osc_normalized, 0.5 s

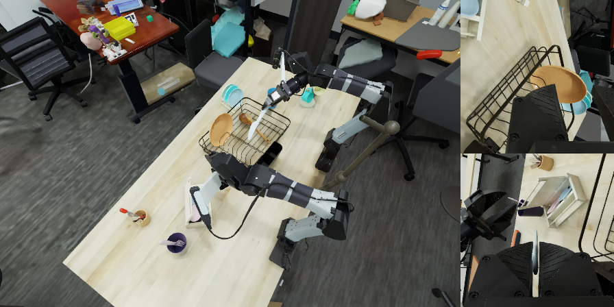R 318 -81 333, 47 82 -34, 20 -47 -86, 5. L 370 231 267, 76 -24 -60, 53 -32 79, 40. Camera 63 583 1060, 29 -46 -84, -85 -53 0

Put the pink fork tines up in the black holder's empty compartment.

[-0.306, 0.039, 0.056, -0.777, -0.174, 0.221, 1.00, 0.100, 0.540, -0.137, 0.485, 0.497, 0.401, 0.01]
